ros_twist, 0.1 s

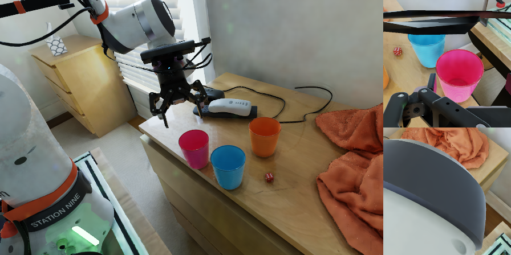R 308 4 112, -36 -77 -52, -89 45 -3, 89. Camera 98 -380 438, 40 67 -62, 78 -61 -16

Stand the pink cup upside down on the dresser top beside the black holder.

twist: {linear: {x: -0.007, y: -0.019, z: -0.024}, angular: {x: -0.08, y: 0.10, z: 0.14}}
gripper: {position: 0.089}
